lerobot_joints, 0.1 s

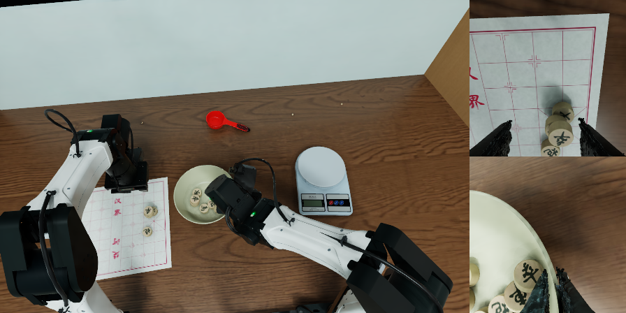R joints 46 92 50 -12 24 50, 322 -28 101, 66 9 -74, -14 -96 -24, 8. L joints -2 110 84 -62 1 -1, 366 237 95, 3 0 -100, 0 -100 0, 39. Camera 23 -15 813, 50 -3 -87, -10 -99 -2
{"right_j1.pos": 46.1, "right_j2.pos": 92.0, "right_j3.pos": 49.9, "right_j4.pos": -12.4, "right_j5.pos": 23.9, "right_j6.pos": 50.0, "right_grip.pos": 8, "left_j1.pos": -2.1, "left_j2.pos": 109.6, "left_j3.pos": 84.4, "left_j4.pos": -62.5, "left_j5.pos": 0.6, "left_j6.pos": -1.4, "left_grip.pos": 42}

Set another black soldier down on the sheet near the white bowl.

{"right_j1.pos": 46.1, "right_j2.pos": 92.0, "right_j3.pos": 49.9, "right_j4.pos": -12.4, "right_j5.pos": 23.9, "right_j6.pos": 50.0, "right_grip.pos": 0, "left_j1.pos": -4.6, "left_j2.pos": 103.1, "left_j3.pos": 79.1, "left_j4.pos": -63.6, "left_j5.pos": 0.5, "left_j6.pos": -4.8, "left_grip.pos": 43}
